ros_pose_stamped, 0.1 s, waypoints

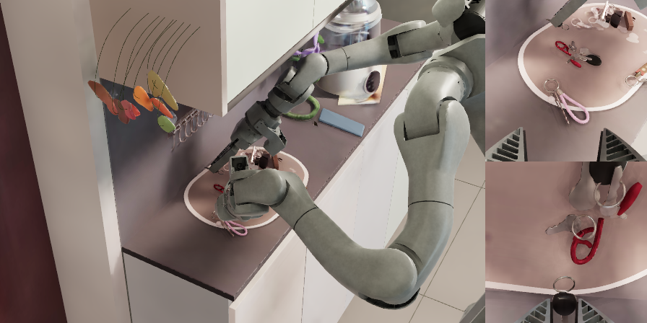R 619 -27 68, 55 32 -77, -34 93 14, 18. L 403 218 183, 43 -54 -73, -78 -62 0, 61. Camera -296 1349 1327, 41 -68 -60, -86 -51 0
right_pose: {position: {x: 0.6187, y: -0.0271, z: 0.0684}, orientation: {x: -0.140, y: 0.931, z: 0.124, w: 0.314}}
right_gripper: {position: 0.0180}
left_pose: {position: {x: 0.4033, y: 0.2182, z: 0.1833}, orientation: {x: 0.837, y: -0.403, z: 0.334, w: 0.160}}
left_gripper: {position: 0.0606}

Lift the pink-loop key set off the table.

right_pose: {position: {x: 0.6035, y: -0.0223, z: 0.0844}, orientation: {x: 0.092, y: 0.926, z: 0.193, w: 0.310}}
right_gripper: {position: 0.0138}
left_pose: {position: {x: 0.4031, y: 0.2179, z: 0.1830}, orientation: {x: 0.836, y: -0.404, z: 0.334, w: 0.160}}
left_gripper: {position: 0.0602}
